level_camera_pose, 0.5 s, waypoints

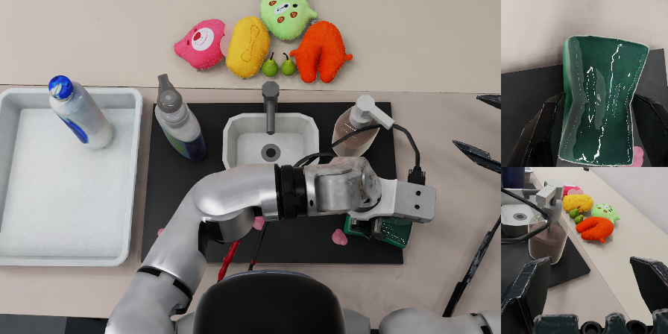R 268 680 298, -78 30 56, 48 -29 83, 63. L 164 812 199, 40 91 -9, -19 -1 -98, 46. Camera 849, -4 94 33, 100 4 0
R567670325422530556548471583063 L541703300540591491481499402046

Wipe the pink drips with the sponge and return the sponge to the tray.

L538706301541591491483498402026
